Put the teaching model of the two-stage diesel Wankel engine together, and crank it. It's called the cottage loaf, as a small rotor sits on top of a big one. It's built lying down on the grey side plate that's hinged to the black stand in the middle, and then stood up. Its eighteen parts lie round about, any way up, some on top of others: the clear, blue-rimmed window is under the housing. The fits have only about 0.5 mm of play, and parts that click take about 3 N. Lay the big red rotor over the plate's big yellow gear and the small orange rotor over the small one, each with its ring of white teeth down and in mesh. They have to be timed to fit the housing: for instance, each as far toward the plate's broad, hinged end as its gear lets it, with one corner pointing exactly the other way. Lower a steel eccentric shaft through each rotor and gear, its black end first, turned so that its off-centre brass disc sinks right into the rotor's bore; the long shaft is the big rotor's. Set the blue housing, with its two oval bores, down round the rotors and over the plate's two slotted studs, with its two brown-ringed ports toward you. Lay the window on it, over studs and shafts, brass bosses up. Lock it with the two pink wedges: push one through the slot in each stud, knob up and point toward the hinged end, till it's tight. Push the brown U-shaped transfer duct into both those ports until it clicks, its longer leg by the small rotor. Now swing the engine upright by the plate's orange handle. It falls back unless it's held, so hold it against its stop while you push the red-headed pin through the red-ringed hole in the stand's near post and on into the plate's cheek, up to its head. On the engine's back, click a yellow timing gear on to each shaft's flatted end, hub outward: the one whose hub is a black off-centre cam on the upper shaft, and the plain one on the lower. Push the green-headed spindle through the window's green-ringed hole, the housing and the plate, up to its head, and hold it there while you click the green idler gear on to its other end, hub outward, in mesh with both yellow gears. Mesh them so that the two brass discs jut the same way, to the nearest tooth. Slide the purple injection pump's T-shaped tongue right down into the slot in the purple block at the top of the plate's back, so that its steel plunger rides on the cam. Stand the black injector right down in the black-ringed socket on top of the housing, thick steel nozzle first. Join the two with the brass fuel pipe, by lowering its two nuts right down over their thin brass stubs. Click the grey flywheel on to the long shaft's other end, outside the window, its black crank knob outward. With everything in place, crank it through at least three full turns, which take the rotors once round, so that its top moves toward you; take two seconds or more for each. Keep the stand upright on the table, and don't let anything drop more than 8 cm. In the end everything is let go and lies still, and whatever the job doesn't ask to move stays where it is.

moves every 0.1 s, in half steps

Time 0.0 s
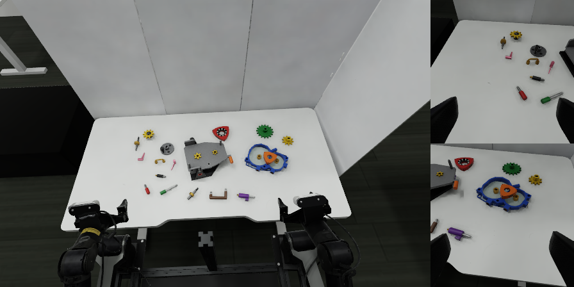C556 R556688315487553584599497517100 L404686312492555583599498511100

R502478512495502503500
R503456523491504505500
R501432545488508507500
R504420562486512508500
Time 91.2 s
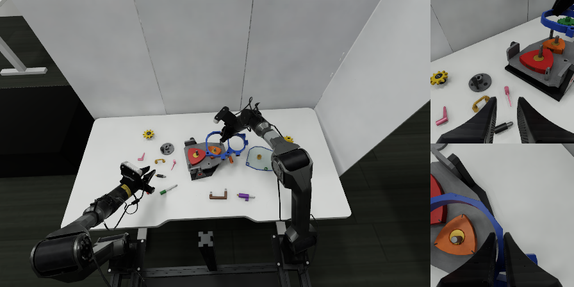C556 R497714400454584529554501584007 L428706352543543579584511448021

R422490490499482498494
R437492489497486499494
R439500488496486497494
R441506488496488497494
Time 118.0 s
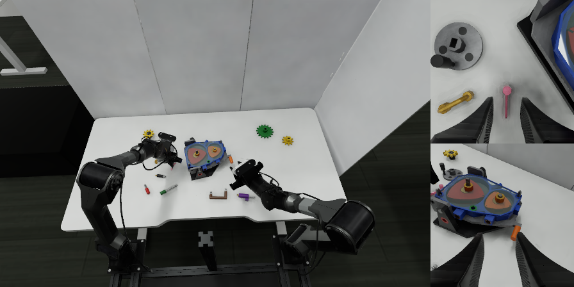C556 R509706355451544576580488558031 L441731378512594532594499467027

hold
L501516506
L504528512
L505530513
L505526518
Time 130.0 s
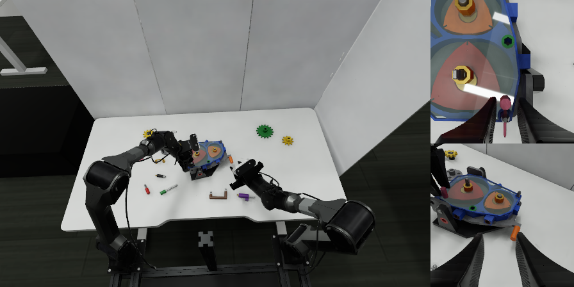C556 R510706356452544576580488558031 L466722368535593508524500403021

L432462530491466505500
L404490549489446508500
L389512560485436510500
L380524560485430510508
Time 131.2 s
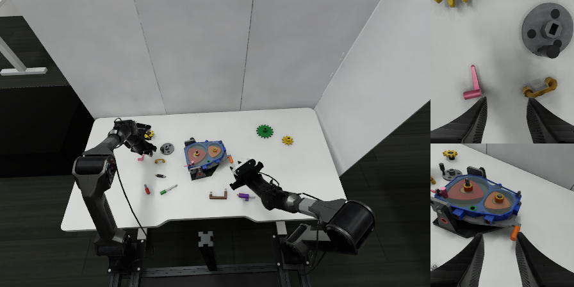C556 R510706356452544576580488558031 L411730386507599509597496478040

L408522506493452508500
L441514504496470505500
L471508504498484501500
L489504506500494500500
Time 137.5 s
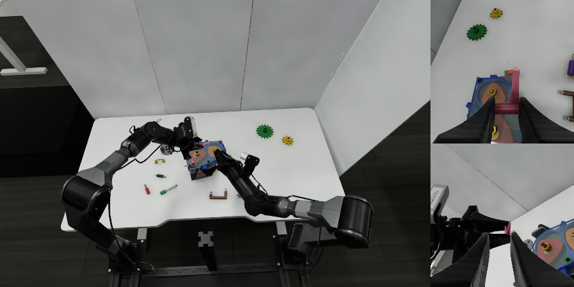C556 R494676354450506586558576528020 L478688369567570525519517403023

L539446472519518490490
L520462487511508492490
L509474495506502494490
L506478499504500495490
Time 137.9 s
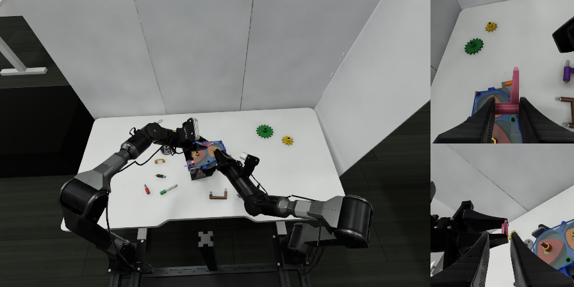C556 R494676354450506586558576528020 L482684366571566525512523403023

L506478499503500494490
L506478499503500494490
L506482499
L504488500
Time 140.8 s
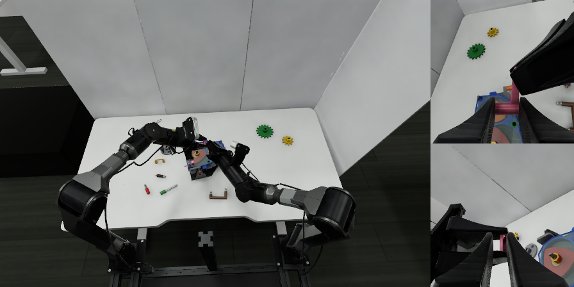C556 R487677364448508585558576529013 L482681366573564526513524404023

R503504501
R503502501500502500488
R503500501500502500488
hold
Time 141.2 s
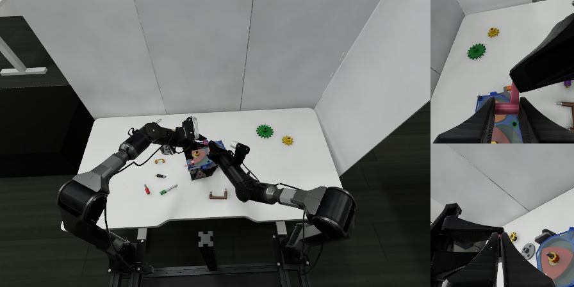C556 R487678364449509585559576528002 L482681366573564526513525404023

hold
hold
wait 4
L500500500500502500514
L500500500500502500512
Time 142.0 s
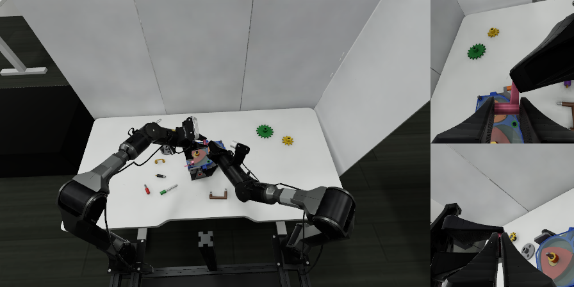C556 R487678364449509585559576528002 L482681366573563526513525404029

L500500500500502500509
hold
hold
hold
L488490495
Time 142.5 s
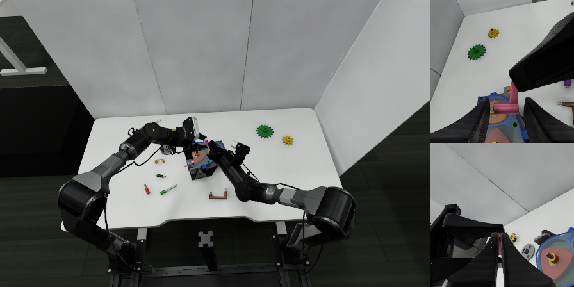C556 R487677365449509586559576528002 L482681366573563526512525404034

L474478489498500501500
L457464484496496497500
L448450480494494497500
L458462493477480487500
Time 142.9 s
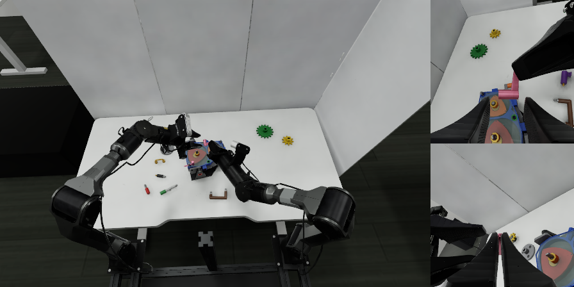C556 R487677365449509586559576527002 L477676365573563526514523404034

L473478508460466481500
L486492521447456474500
L496496530443452470500
L499504532440452469500
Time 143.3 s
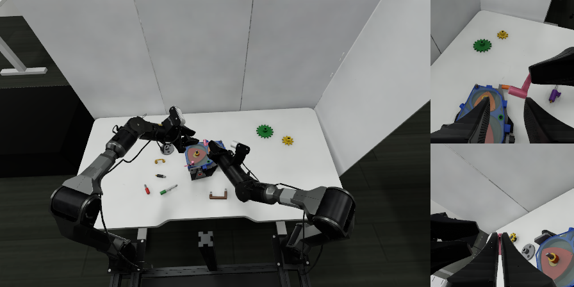C556 R487677365449509586559576527002 L474674368576560527539492408034

L498506535439452467500
L497506536439452467500
L497504536439452467500
L495504537439452467495
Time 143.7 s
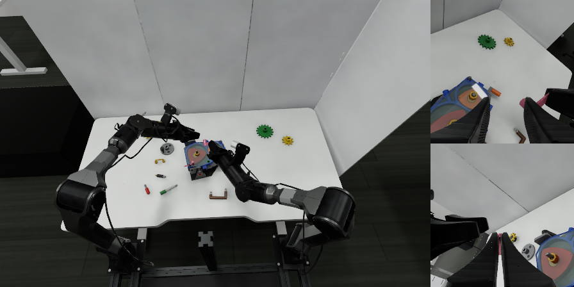C556 R487677365449509586559576527002 L474675374578556528557455431033

L495504537439452467495
L492506541439454467500
L491506541439454467500
R493494508511496487499 L489506542441454466500
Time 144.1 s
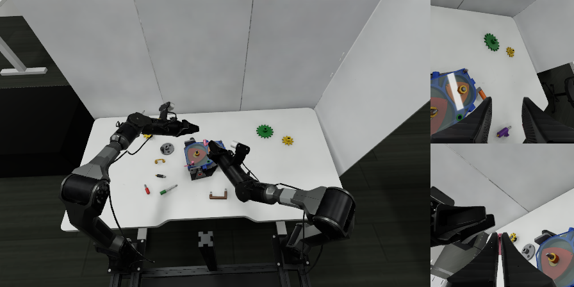C556 R487677364449508586559575528002 L473677380580552530560427468030

R486488517522492474499 L490506540441454466500
R478484528537488459499 L488506541440454464500
R473484535545488449499 L485506544440454464500
R471486538550486441499 L484506543445458466500
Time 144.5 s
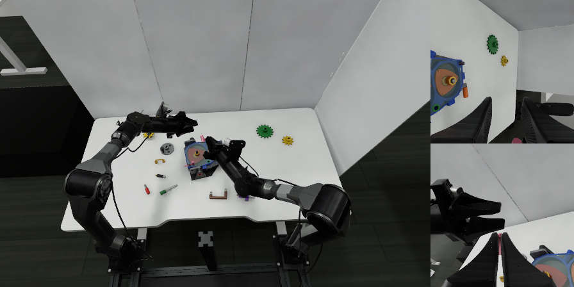C556 R484675368444503583570555545002 L471679386582548533547412510030

R472484540554486437499 L483506541449460468500
R473490539556486436499 L485504535456466474500
R473496539557488433499 L486504533460468476500
R478504539555488434499 L488502525476480486500
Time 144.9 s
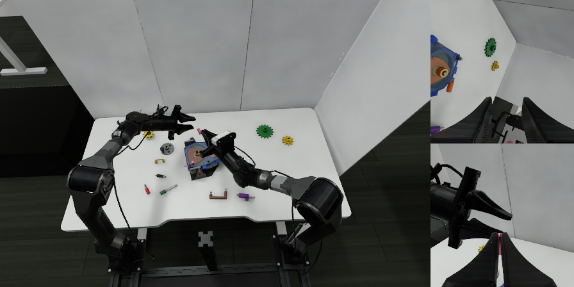C556 R480673375437499578577510563002 L469680391582545536530413540030

R481506540557488433499 L492500515489488492500
R483512541557488433499 L494498510497494499500
R485516540555488434499 L495498507
R490522540555488434499 L495498507
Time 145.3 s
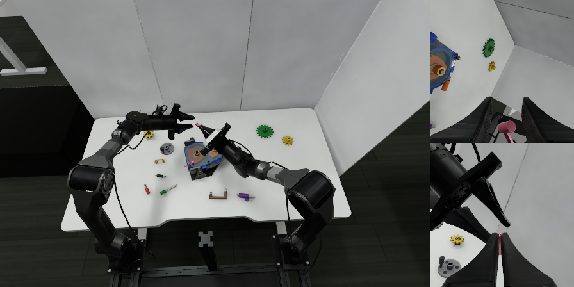C556 R477675381430499572567462564002 L469680392582544537526414544030

R495526541555488434499 L496500505
R499530539553488438499 L496502505
R502532538548488442499 L496502502
R505532534541490450499
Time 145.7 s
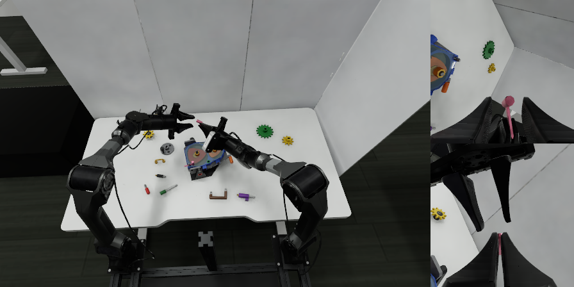C556 R477679387425504566541426552002 L468680393581544538526414544030

R507528530536492458499
R504518520524496473499
R504508512511498487499
R502500508
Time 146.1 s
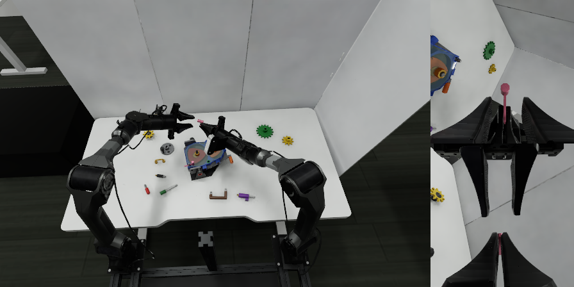C556 R477683389423508563527414544002 L468680393581544538527414544030

R502498508
R503498510
R505500509
R504502507
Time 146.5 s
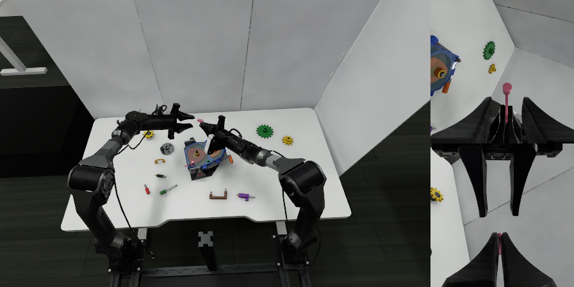C556 R477682389423507563527414543002 L468680393581544538527414544030

R503502505
hold
hold
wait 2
L514506509
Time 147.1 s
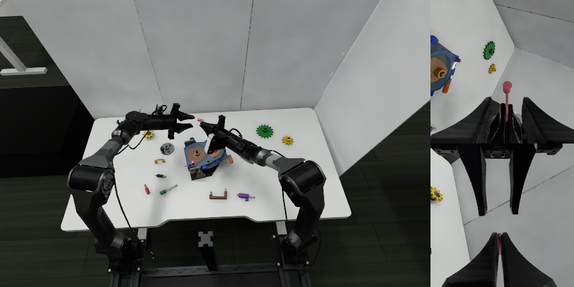C556 R477682390423507563527414543002 L468680393581544538527414544030

L524512514502500499500
L523512517
L528514514
L527512513501500497500
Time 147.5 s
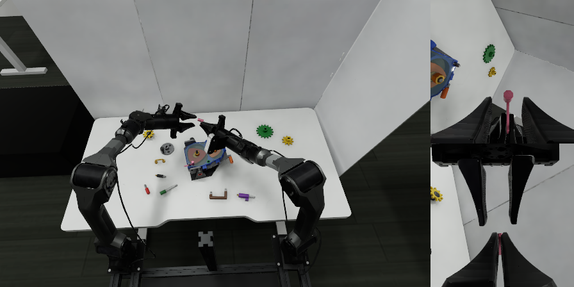C556 R478682390423507563527414543002 L470682395580545539527414544030

L526510511
L525508509
L525506509
L520504507
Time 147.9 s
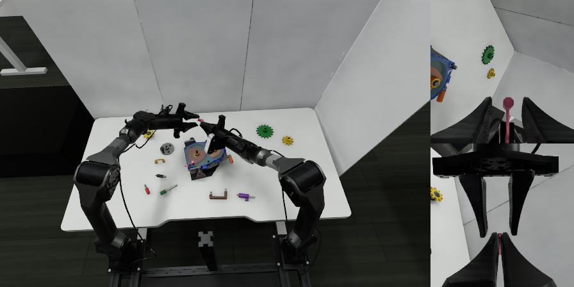C556 R478682390423507563527414543002 L473684397580544540526414544030

L521506505
L522506506
L520504503
L515502503
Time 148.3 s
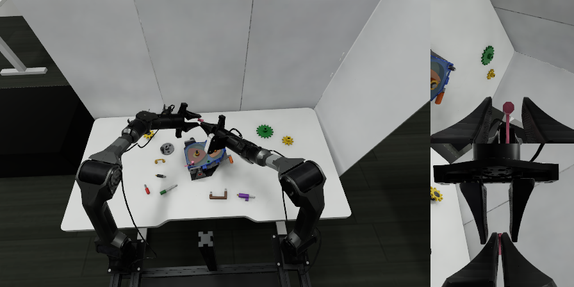C556 R478682390423507563527414543002 L474685397580544540526414544030

L512500501502502499491
L512502501501502497491
L511502499501502497495
L511502499
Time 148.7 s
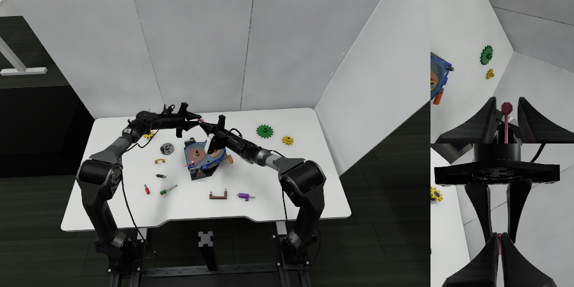C556 R478682390423507563527414543002 L475684398581544540525413543022

L508502498
L504502500
L503500501500500500479
L501500502500500500479
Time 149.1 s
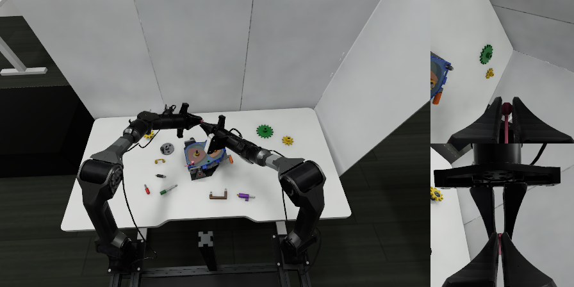C556 R477682390423507563527414543002 L476685398581543540525413543010

L500500500500500500491
L502500499500500500491
L500500500500500500491
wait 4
R500500500500500500514
R500500500500500500512
R500500500500500500507
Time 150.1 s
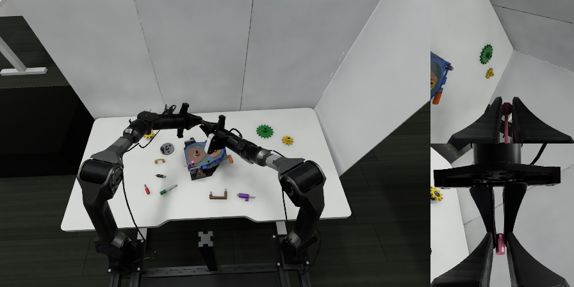C556 R478682390423507563527414543013 L476685398581543539526413543010

hold
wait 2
R518500483
R540500469498502501500
R561504449488508507500
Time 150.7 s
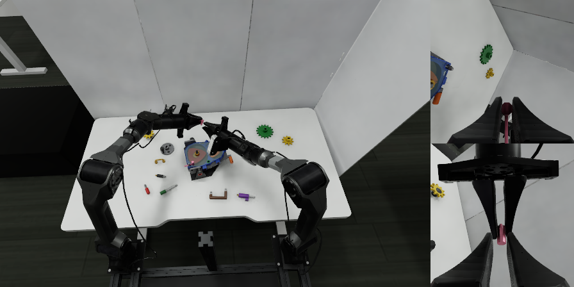C556 R480683389424509564527415544013 L476685398581543539526413543010

R570504435478512514500
R565514435463522524500 L510498493511510508491
R559526441453530530500 L517496486521520514491
R559544445445536532500 L531498481535532522491
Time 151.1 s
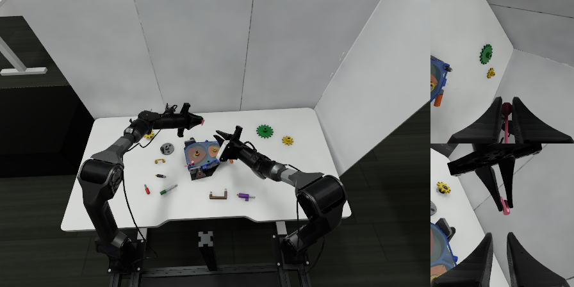C556 R493685378433513573545430555013 L477684397581544539530412536010

R555558441439534530500 L536504478542538527491
R556568436437534531500 L548514479547548532491
R555574429437534531500 L556522481550552534491
R554574428442530527500 L560534488551556536491
